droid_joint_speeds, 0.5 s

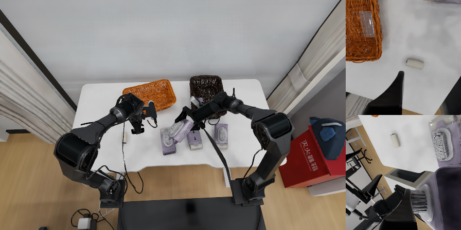R joints 20 103 -61 62 58 -2, 258 -10 216, -16 75 -65, -30 -66 -69, 66. L joints -30 86 -58 14 60 40, 270 203 214, 15 10 -98, -96 -23 -17, 85. Camera -148 47 1014, 50 -2 -87, -1 -100 1

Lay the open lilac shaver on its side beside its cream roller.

[0.07, 0.00, -0.05, -0.14, -0.16, 0.52, 0.75, -0.54, -0.03, 0.01, 0.31, -0.04, -0.89, 0.14]
